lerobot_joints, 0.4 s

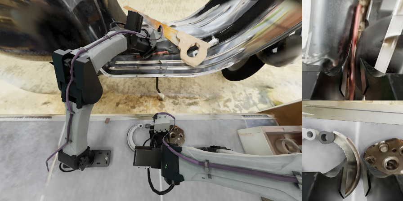R joints 86 87 40 -37 39 80, 98 -47 32, 64 5 -77, 7 -100 -1, 27. L joints -23 141 127 -30 25 49, 564 -18 119, 44 -65 -62, -90 -26 -36, 25. Camera 53 -4 549, 41 -2 -91, -2 -100 2
{"right_j1.pos": 86.0, "right_j2.pos": 86.6, "right_j3.pos": 40.4, "right_j4.pos": -36.9, "right_j5.pos": 39.4, "right_j6.pos": 79.9, "right_grip.pos": 31, "left_j1.pos": -23.5, "left_j2.pos": 140.6, "left_j3.pos": 127.4, "left_j4.pos": -29.9, "left_j5.pos": 24.9, "left_j6.pos": 49.2, "left_grip.pos": 28}

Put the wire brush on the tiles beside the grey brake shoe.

{"right_j1.pos": 85.8, "right_j2.pos": 88.6, "right_j3.pos": 40.4, "right_j4.pos": -34.7, "right_j5.pos": 39.3, "right_j6.pos": 80.3, "right_grip.pos": 0, "left_j1.pos": -23.7, "left_j2.pos": 140.9, "left_j3.pos": 126.3, "left_j4.pos": -27.5, "left_j5.pos": 24.9, "left_j6.pos": 48.8, "left_grip.pos": 28}
